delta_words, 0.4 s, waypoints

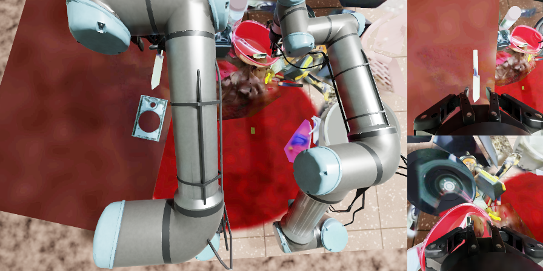R 324 748 431, 22 98 1, 8 -1 -100, 37. L -153 505 298, -1 100 -1, 99 1 -16, 50. Camera 896, 1 100 6, 100 -1 0

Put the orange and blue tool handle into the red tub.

R right 30 up 53 near 62 tipaway 1 tipright 9 open 22
